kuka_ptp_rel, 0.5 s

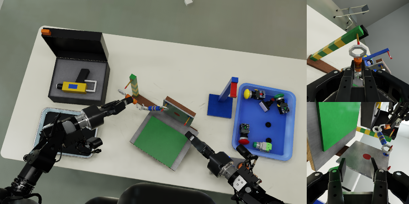R joints 17 -46 23 107 -59 -9 10, 326 -95 142, 62 72 -32, 0 41 91, 45. L joints -5 26 -71 -90 -92 32 12, 412 140 175, 63 -73 -26, -23 -50 83, 15. Camera 105 3 1154, 31 5 -95, 15 -99 0

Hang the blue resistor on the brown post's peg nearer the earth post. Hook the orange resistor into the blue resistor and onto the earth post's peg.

R: PTP_REL {A1 7.74, A2 -1.18, A3 6.65, A4 -11.08, A5 24.68, A6 6.06, A7 -17.16}
R: GRIP(46.0)
L: PTP_REL {A1 -0.85, A2 2.74, A3 3.75, A4 -0.37, A5 -3.08, A6 -3.59, A7 0.03}
L: GRIP(0.0)
